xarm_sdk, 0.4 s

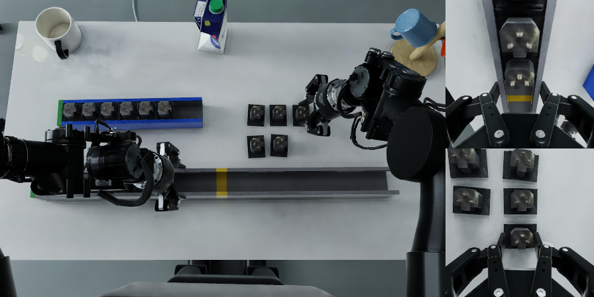R 439 -210 30, 10 26 -96, 100 -1 10, 45. L 273 82 55, 0 -31 -95, 100 -1 0, 66. Camera 149 -1 904, 23 -1 -97, -1 -100 1
right.set_servo_cartesian([439.2, -210.1, 30.0, 174.2, -14.9, 90.8])
right.set_gripper_position(441)
left.set_servo_cartesian([272.9, 82.4, 55.0, -179.9, 18.0, 89.7])
left.set_gripper_position(640)

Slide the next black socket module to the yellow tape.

right.set_servo_cartesian([424.3, -209.7, 68.4, 174.3, -14.9, 90.7])
right.set_gripper_position(762)
left.set_servo_cartesian([273.2, 84.9, 62.5, -179.9, 17.9, 89.8])
left.set_gripper_position(754)
